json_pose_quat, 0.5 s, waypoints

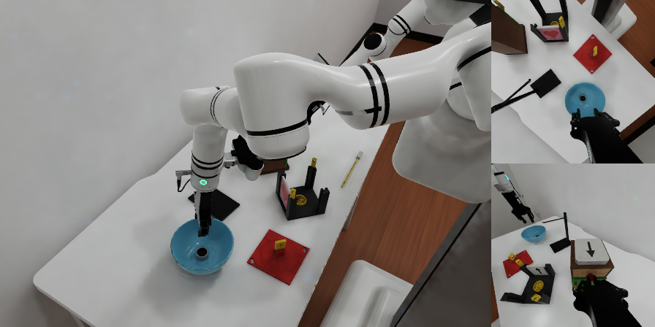R 394 -140 133, 48 52 -70, 73 -68 0, 12. L 395 298 143, 15 2 -99, -70 70 -9, 43. Camera 53 686 799, 37 -63 -68, -85 -52 1
{"right": {"position": [0.394, -0.140, 0.133], "rotation": [0.154, -0.846, -0.369, -0.354], "gripper": 0.012}, "left": {"position": [0.395, 0.298, 0.143], "rotation": [0.074, -0.384, 0.920, -0.018], "gripper": 0.043}}

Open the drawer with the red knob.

{"right": {"position": [0.367, -0.170, 0.132], "rotation": [0.154, -0.847, -0.365, -0.355], "gripper": 0.005}, "left": {"gripper": 0.044}}
